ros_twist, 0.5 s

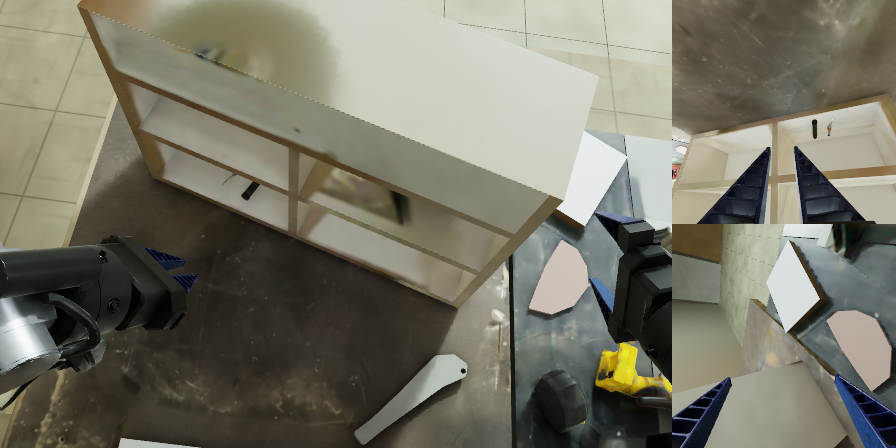R 519 -323 159, 81 10 -57, -53 -28 -80, 103. L 421 206 145, 43 -31 -85, 59 81 0, 25. Camera 195 45 829, 42 -2 -91, 11 -99 8

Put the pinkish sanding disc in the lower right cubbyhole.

right_twist: {linear: {x: -0.007, y: 0.001, z: -0.030}, angular: {x: 0.47, y: 0.21, z: -0.48}}
right_gripper: {position: 0.103}
left_twist: {linear: {x: 0.000, y: 0.000, z: 0.001}, angular: {x: 0.00, y: 0.00, z: 0.00}}
left_gripper: {position: 0.026}
